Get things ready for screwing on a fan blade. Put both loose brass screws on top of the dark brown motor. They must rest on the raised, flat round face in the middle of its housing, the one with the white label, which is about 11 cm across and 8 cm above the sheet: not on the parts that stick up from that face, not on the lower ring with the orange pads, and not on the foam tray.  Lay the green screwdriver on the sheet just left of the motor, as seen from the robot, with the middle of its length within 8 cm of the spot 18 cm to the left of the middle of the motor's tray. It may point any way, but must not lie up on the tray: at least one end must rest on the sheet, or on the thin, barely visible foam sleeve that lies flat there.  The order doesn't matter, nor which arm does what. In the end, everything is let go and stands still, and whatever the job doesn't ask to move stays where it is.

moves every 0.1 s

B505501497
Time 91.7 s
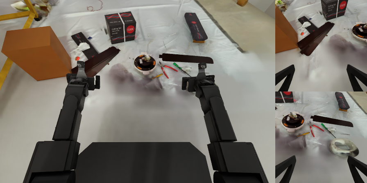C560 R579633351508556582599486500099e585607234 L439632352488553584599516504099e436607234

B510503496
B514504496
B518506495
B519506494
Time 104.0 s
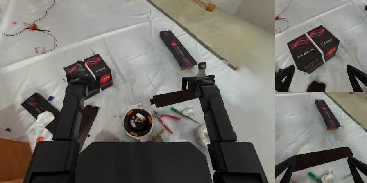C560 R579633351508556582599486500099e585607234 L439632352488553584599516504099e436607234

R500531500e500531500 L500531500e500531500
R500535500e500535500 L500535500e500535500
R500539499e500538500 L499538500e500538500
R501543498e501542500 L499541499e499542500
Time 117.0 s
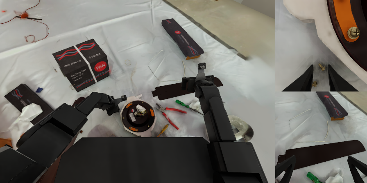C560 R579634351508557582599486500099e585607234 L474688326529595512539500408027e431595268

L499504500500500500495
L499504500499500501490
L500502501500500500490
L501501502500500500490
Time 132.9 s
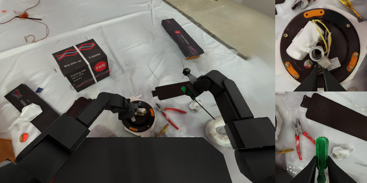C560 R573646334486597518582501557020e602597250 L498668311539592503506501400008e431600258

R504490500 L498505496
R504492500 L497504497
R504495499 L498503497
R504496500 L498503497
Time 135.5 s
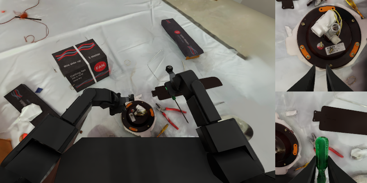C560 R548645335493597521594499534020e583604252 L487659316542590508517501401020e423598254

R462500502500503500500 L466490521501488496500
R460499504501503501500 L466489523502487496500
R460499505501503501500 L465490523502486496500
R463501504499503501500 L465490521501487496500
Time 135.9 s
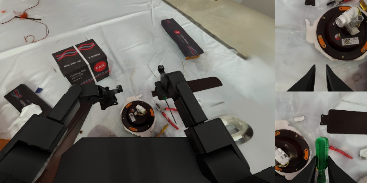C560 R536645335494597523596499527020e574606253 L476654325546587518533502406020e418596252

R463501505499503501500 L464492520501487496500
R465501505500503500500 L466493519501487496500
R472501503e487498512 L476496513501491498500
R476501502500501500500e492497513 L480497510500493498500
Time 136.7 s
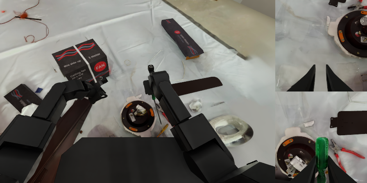C560 R524645336496597523598500519020e565605257 L461650333547583529552501414020e413594250

R482499503e495497512 L487497509500495499500
R485499504500500500500e499496513 L488495509501496499500
R487500504 L488495509501496499500
R492501504500501499500 L486495510501496499500
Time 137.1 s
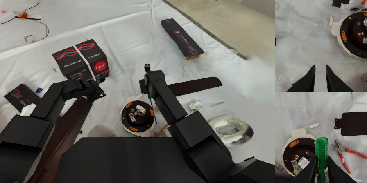C560 R519645336495597523598501517020e564604259 L459650334547582531555500416020e413594250

R491502502 L487495510501496499500
R492501502e500497509 L490496507501497500500
R491500503e500497509 L493496506
R493499504501498498500 L495496506
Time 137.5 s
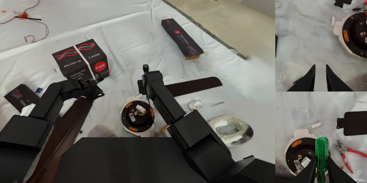C560 R517645336494597523599502517020e564604261 L458650335547582532556500417020e413593250

R499500504 L495495507
R499501503 L495496506
R499501503 L495496506
R498501503 L495497504
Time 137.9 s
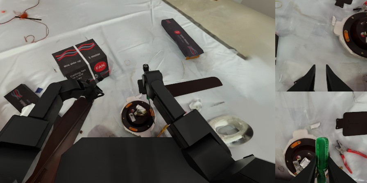C560 R517645336496597523599500517020e564604261 L457650335547582532557500418020e412593250

R498500502 L497498504
R498500500 L499498503
L500499503
L500499503
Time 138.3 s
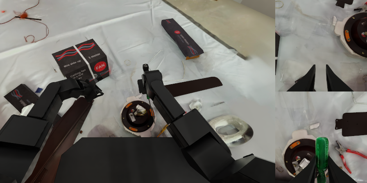C560 R517645337497597523599499517020e564604262 L456649336547582533557500418020e412593250

hold
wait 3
B498502505
B497504511
B495506516
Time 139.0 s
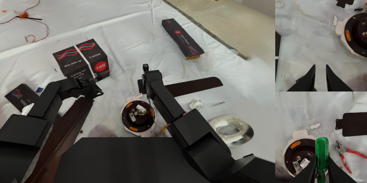C560 R518645337497597523599499517020e564604262 L456649336547582533557500418020e412593250

B494507519
B493507520
B493507520
B493507520
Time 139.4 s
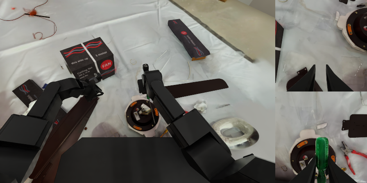C560 R518645337497597523599499517020e564604262 L456649336547582533557500418020e412593250

B493507520
B493507520
B493507520
B493507520
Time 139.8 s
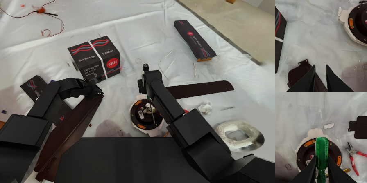C560 R518645337497597523599499517020e564604262 L456649336547582533557500418020e412593250

B493507520
B493507520
B493507520
B493507520
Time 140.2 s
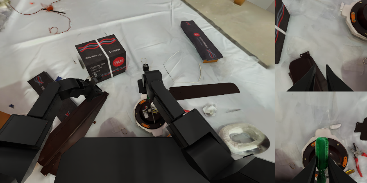C560 R518645337497597523599499517020e564604262 L456649336547582533557500418020e412593250

B493507520
B493508520
B493508520
B493508520
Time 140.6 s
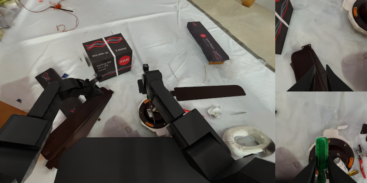C560 R518645337497597523599499517020e564604262 L456649336547582533557500418020e412593250

B493507520
B493507520
B493507520
B493507520
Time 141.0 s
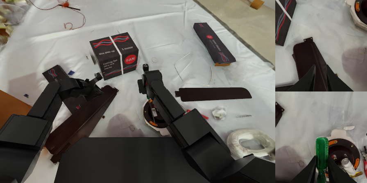C560 R518645337497597523599499517020e564604262 L456649336547582533557500418020e412593250

B493507520
B493507520
B493507520
B493507520
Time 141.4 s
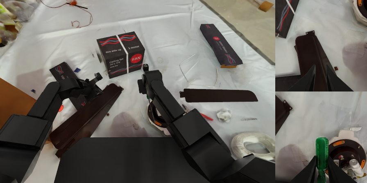C560 R518645337497597523599499517020e564604262 L456649336547582533557500418020e412593250

B493508520
B493508520
B493508520
B493507520
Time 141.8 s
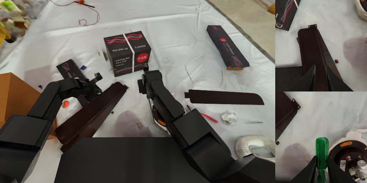C560 R518645337497597523599499517020e564604262 L456649336547582533557500418020e412593250

B493507520
B494505515
B496504509
hold
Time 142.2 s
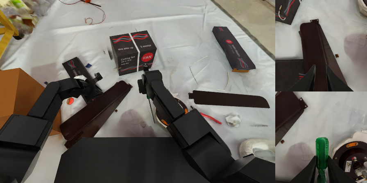C560 R518645337497597523599499517020e564604262 L456649336547582533557500418020e412593250

hold
hold
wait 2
R498516501
R497531501
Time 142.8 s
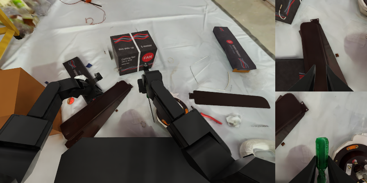C560 R517646339497596527599499517020e564604262 L456649336547582533557500418020e412593250

R498539495496500500500
R496542493495500501500
R495542496496500501500e496498507
R497540494495500500500e497497509
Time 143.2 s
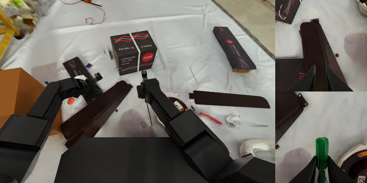C560 R516661338495597525598501518020e562603262 L456649336547582533557500418020e412593250

R501539497497500497500
R500538500
R497536497496500500500
R497533495496500500500
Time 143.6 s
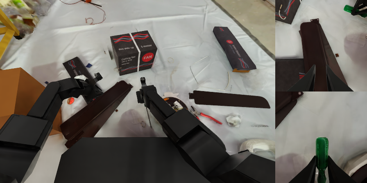C560 R516673338496597525598499519020e560602265 L456649336547582533557500418020e412593250

R500528498497502500500
R500524498497502501500
R498520497497501501500e495494514
R499516497497501500500e496494514
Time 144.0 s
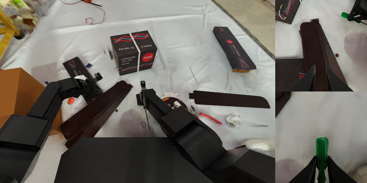C560 R515681337494597524598501518020e558601268 L456649336547582533557500418020e412593250

R502513500499499497500
R503510500
R498510497
R496509498
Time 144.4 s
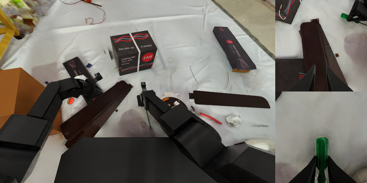C560 R517684337497597525598499518020e557599271 L456649336547582533557500418020e412593250

R496509498
R497508499
R497507499
R497505499
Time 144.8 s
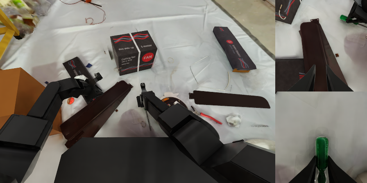C560 R517686337497597524598498519020e556598272 L456649336547582533557500418020e412593250

R497503499
R497502499
R497502499
R496502499e500498506
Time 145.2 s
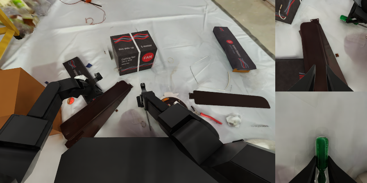C560 R516687337496597524598500518020e556598272 L456649336547582533557500418020e412593250

R496502499e500498506
R501501502
R502502500
hold
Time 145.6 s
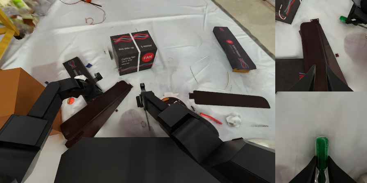C560 R516687337497597523598499518020e555598274 L456649336547582533557500418020e412593250

hold
R500501500499500501520
R500501500499500501520
R501501501500500500513
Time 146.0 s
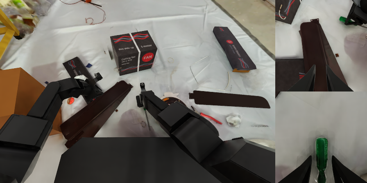C560 R515686338496597523598500518038e556598274 L456649336547582533557500418020e412593250

R501502499
R502480499
R503458501
R500442513506498502500
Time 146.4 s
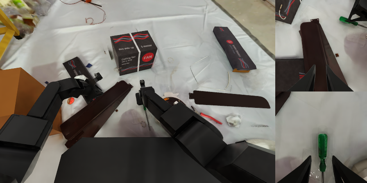C560 R515676337497598519598500517039e559599272 L456649336547582533557500418020e412593250

R504442514505499502500
R504442515505499501500
R505443516505499501500e522495508
R504465511504499501500e516495508
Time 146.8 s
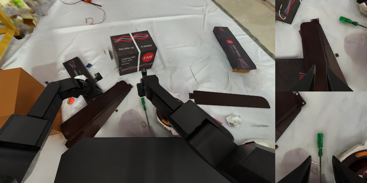C560 R517657341496598521598500518039e567599271 L456649336547582533557500418020e412593250

R504483510504499500500
R503496503
R502499500
R502499501
R502499501
R502499501
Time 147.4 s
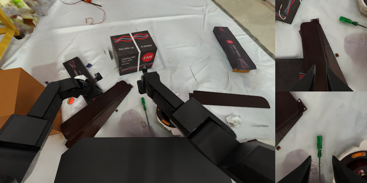C560 R517654342496597523598500518039e568598273 L456649336547582533557500418020e412593250

R503500500
R503501500
R502502500
hold
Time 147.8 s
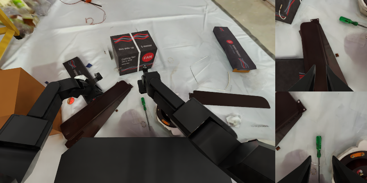C560 R517654343496597523598500518039e569598273 L456649336547582533557500418020e412593250

hold
hold
hold
hold
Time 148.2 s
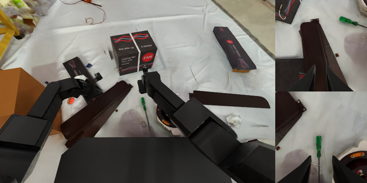C560 R517654343496597523598500518039e569598273 L456649336547582533557500418020e412593250

hold
hold
hold
hold
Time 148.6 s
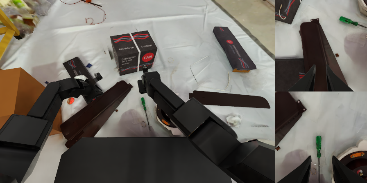C560 R517654343496597523598500518039e569598273 L456649336547582533557500418020e412593250

hold
hold
hold
hold
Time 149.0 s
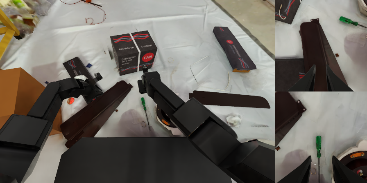C560 R517654343496597523598500518039e569598273 L456649336547582533557500418020e412593250

done
